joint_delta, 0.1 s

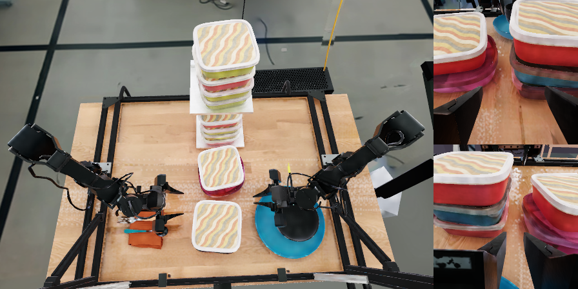R joints 33 82 20 31 29 15, -110 -130 106, 1 89 -45, 100 -1 1, 17. L joints -33 84 18 35 -31 -15, -112 135 101, 1 -90 -43, -100 0 -2, 65. Camera -256 16 968, 38 -2 -92, -4 -100 0

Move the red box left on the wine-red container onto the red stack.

R461484465543455465499 L517502487519507507501
